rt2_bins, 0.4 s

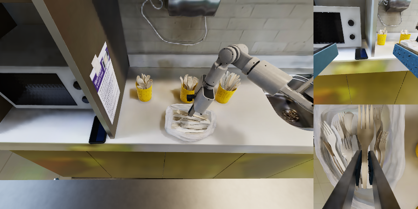R 483 -172 77, -7 23 -97, 97 -19 -12, 10. L 159 280 135, 100 -9 1, -9 -100 0, 94. Base. Head 0 52. Camera 60 -1 681, 62 0 -78, -1 -100 0

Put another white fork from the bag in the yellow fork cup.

0 140 128 165 159 102 97 255 128 128 128 128 128 128 0 128 128 129 128 128
